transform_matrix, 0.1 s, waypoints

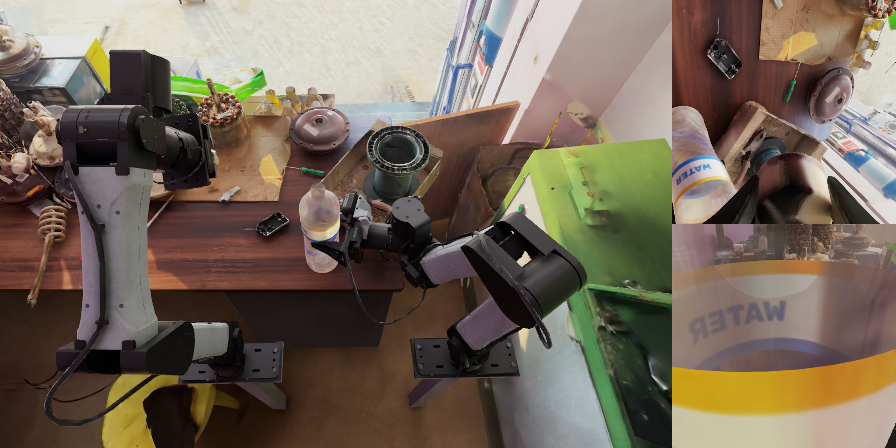R 228 43 148, 25 96 -10, 97 -25 -2, 76. L 246 219 356, 56 -10 -82, 83 11 55, 32. Camera -180 6 852, 51 1 -86, -2 -100 -2
right matrix: 0.041 0.969 0.245 0.228 0.091 -0.248 0.964 0.043 0.995 -0.017 -0.098 0.148; gripper: 0.076
left matrix: -0.034 0.830 0.556 0.246 0.989 0.109 -0.103 0.219 -0.146 0.547 -0.824 0.356; gripper: 0.032

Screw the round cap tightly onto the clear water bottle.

right matrix: 0.040 0.969 0.244 0.228 0.087 -0.247 0.965 0.045 0.995 -0.017 -0.094 0.153; gripper: 0.035
left matrix: -0.036 0.832 0.554 0.246 0.989 0.110 -0.102 0.218 -0.146 0.544 -0.826 0.356; gripper: 0.000
